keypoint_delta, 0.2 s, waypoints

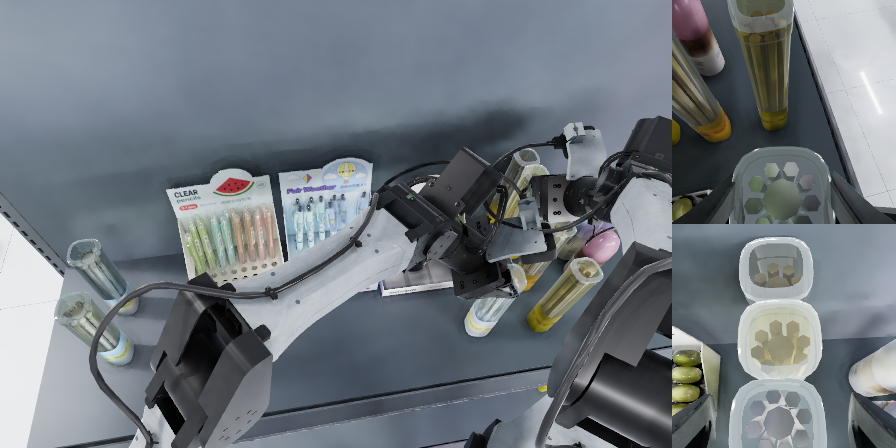R 336 545 457, -12 71 69, 99 3 13, 67. L 242 549 305, 75 66 -3, -4 -1 -100, 42. Camera 708, 0 81 59, 100 0 0

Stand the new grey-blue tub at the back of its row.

R502466482496503492496507493 L483469505497505535493507452
